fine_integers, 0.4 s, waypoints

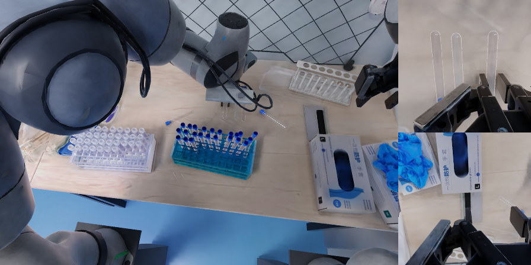R 373 -310 298, 0 0 -100, -1 100 0, 54. L 529 -2 15, -1 0 -100, 0 100 0, 20. Camera 73 -2 718, 42 10 -90, 12 -99 -6
37276,-30963,29815,116,-31405,-16,5426,52929,-213,1492,75,-31364,-75,1999

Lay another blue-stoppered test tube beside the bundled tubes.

37276,-30961,29814,118,-31402,-26,5421,52344,1141,5707,-1380,-31345,-5,3079
